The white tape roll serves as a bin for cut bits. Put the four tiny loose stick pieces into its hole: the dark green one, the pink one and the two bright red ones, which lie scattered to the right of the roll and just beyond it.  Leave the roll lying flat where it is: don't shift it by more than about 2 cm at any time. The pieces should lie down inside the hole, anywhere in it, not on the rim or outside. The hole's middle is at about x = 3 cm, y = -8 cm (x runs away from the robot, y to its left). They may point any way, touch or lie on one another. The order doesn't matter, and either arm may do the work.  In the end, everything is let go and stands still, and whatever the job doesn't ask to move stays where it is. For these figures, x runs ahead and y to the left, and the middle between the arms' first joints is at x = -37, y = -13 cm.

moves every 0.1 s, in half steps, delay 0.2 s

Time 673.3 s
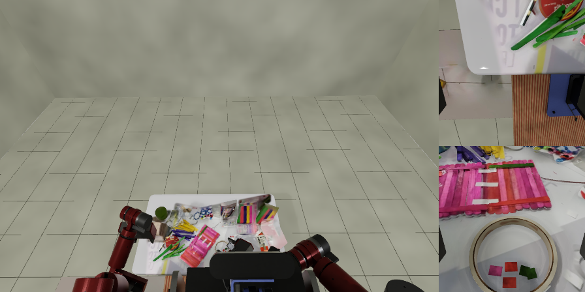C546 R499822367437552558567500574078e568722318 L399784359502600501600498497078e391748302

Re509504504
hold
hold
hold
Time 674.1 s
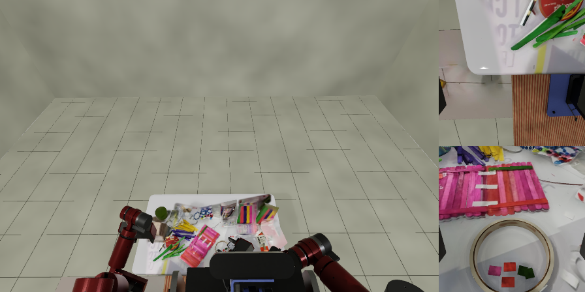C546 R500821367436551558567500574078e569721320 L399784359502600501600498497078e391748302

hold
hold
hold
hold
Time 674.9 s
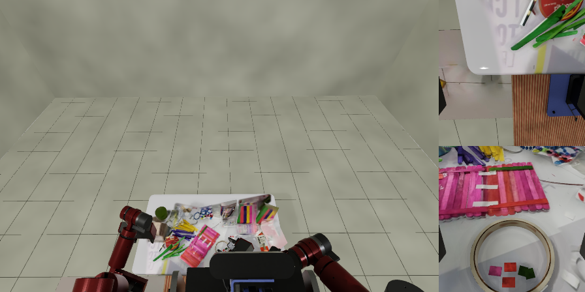C546 R500821367436551558567500574078e569721320 L399784359502600501600498497078e391748302

done
